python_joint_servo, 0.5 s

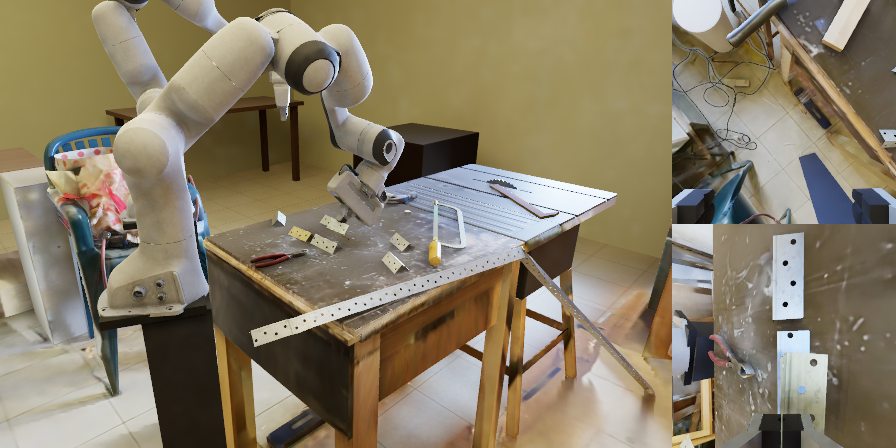R joints -10 47 36 -102 -22 93 -28, 448 -108 68, -65 -27 -71, 66 25 -71, 1. L joints -2 -21 15 -147 6 128 68, 403 369 291, 0 0 -100, -28 -96 0, 77. Camera 42 -1251 521, 30 88 -36, 95 -32 0
right.servo_j([-0.180, 0.826, 0.624, -1.775, -0.392, 1.632, -0.494])
right.gripper.move(0.001)
left.servo_j([-0.042, -0.358, 0.260, -2.574, 0.113, 2.227, 1.194])
left.gripper.move(0.077)

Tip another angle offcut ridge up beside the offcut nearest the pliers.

right.servo_j([-0.158, 0.877, 0.610, -1.723, -0.399, 1.624, -0.511])
right.gripper.move(0.000)
left.gripper.move(0.078)
